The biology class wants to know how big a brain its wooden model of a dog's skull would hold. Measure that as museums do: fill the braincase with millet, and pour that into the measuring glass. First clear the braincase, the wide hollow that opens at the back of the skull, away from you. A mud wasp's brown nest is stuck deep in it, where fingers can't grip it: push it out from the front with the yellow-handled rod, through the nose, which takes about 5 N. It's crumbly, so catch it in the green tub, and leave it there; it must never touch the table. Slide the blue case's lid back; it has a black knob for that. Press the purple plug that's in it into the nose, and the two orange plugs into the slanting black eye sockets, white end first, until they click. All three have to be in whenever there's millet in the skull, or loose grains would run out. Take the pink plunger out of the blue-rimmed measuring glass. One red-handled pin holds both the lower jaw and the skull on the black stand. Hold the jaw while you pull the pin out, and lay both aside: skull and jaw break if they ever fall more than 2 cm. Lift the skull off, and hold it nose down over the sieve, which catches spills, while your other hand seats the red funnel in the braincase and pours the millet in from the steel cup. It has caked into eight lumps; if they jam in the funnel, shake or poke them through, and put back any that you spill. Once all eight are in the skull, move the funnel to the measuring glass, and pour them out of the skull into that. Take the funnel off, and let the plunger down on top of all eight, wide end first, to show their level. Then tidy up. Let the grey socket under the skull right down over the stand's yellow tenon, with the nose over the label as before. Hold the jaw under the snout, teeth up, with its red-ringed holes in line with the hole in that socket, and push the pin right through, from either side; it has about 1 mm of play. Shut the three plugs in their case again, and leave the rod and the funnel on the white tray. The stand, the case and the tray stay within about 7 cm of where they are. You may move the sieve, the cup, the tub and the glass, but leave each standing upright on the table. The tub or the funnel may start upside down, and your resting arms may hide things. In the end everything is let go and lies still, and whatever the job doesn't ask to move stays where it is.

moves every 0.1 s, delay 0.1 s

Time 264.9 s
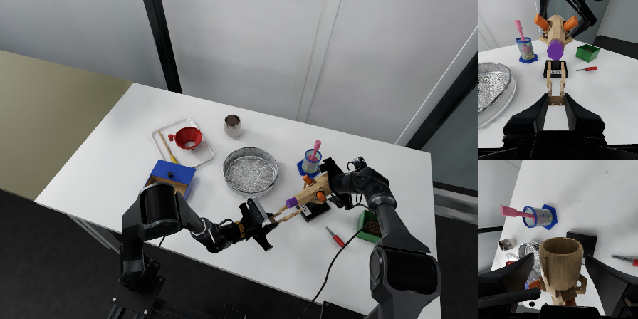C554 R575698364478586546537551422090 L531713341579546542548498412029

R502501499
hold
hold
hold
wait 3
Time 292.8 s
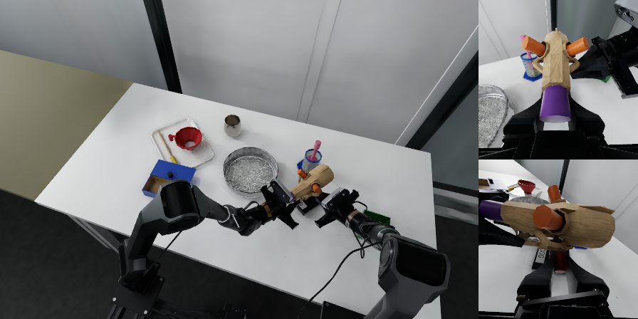C554 R569705359458547578581482555015 L549709358575541551556500417029

hold
R499499501501500501520 L500500500500501500521
R499499501501500501519 L500500500500501500521
R500500500501500500513 L499501501500500500513
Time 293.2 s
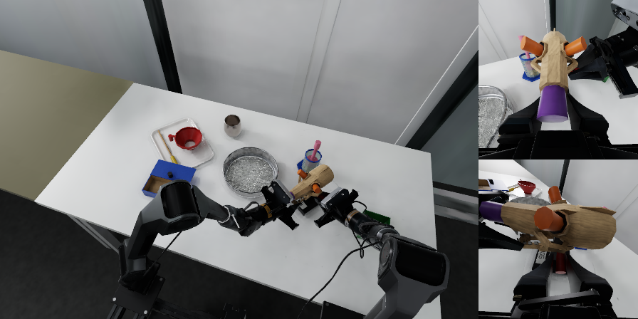C554 R568705360457546578581482556027 L550709357576541550554501416042

R504501499 L496501507
R504501499 L495501509499497500500
R503502499 L496501507499497500500
R503501499 L496501506
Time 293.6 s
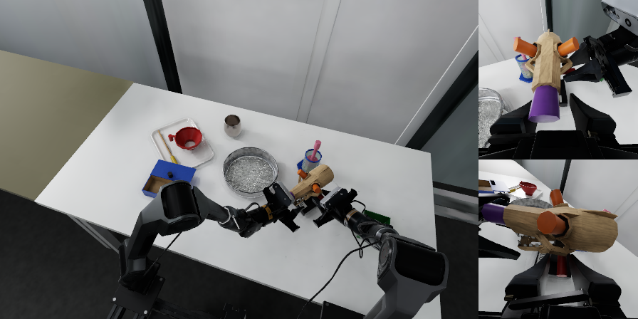C554 R567705360457546578581481556033 L551709356577541549553502415049

R503501499 L497501504
R502501499 L498501503
hold
hold
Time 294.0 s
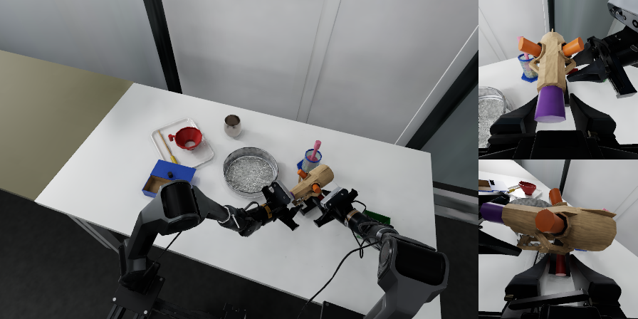C554 R568705360457546578581481556033 L550709357576541550555501416049

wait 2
R507497489 L489501492
R513494479 L479500485
R510487477501501498500 L469498479499500499500
R502480480503503495500 L465496476498500498500
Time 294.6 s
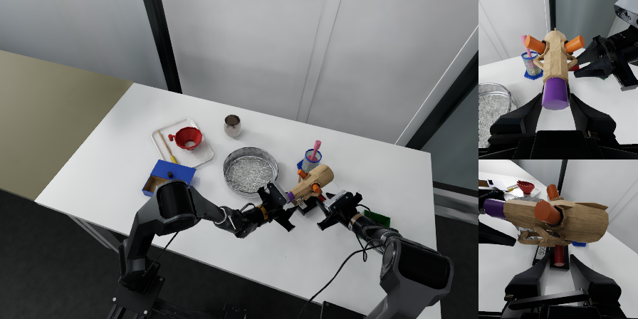C554 R571705356459546579582482554033 L545709356576541551555501417049

R497478484504504494500 L466494476497500497500
R503480491504508492500 L466489479494498494487
R509482498503511490500 L466485481490496492487
R510484501503512490500 L468484484489496491493
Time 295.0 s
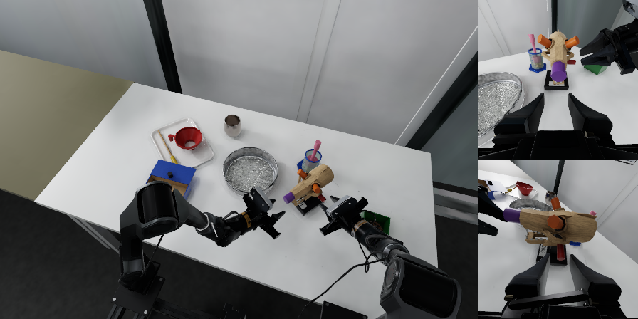C554 R572698351466545583584475548033 L533706349576541550557496418040

R518485500502515490500 L472482488487495489500
R526484497502518489500 L474481491485494488500
R533485493500521489500 L483480498483493487500
R537486489498522490500 L490483503482493487500
